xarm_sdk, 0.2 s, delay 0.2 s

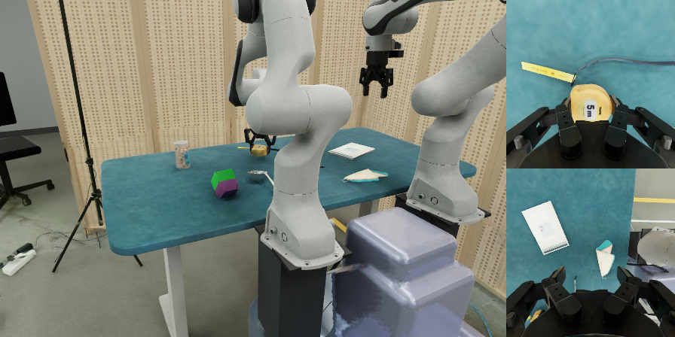R 317 -255 285, -6 -1 -100, -100 -2 6, 85. L 555 101 43, 2 1 -100, -57 -82 -2, 56. Camera -679 653 500, 86 -36 -37, -39 -92 0
right.set_servo_cartesian([316.8, -254.5, 285.0, 176.4, -0.7, -88.8])
right.set_gripper_position(850)
left.set_servo_cartesian([555.2, 101.0, 42.6, -178.7, -0.4, -35.1])
left.set_gripper_position(555)

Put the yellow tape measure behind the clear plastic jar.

left.set_servo_cartesian([597.8, 155.2, 79.1, -180.0, 0.2, -27.8])
left.set_gripper_position(154)
